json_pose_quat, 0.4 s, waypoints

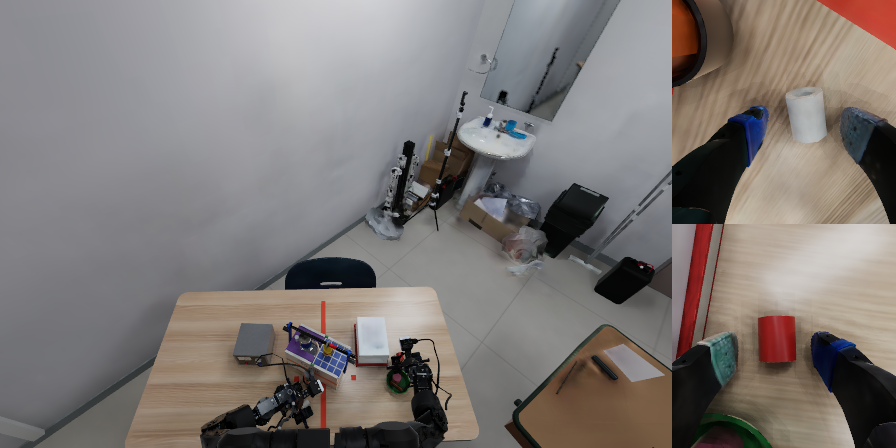R 352 -308 21, 59 10 -80, 16 -99 -1, 46. L 202 66 13, 13 -22 -97, -89 -45 -1, 48. Camera -86 -20 1222, 70 -3 -71, -3 -100 2
{"right": {"position": [0.352, -0.308, 0.021], "rotation": [0.030, -0.946, -0.073, -0.314], "gripper": 0.046}, "left": {"position": [0.202, 0.066, 0.013], "rotation": [0.063, 0.845, -0.519, 0.114], "gripper": 0.048}}

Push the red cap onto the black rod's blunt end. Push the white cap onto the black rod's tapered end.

{"right": {"position": [0.351, -0.309, 0.018], "rotation": [0.026, -0.947, -0.078, -0.309], "gripper": 0.047}, "left": {"position": [0.202, 0.065, 0.013], "rotation": [0.064, 0.844, -0.520, 0.114], "gripper": 0.049}}
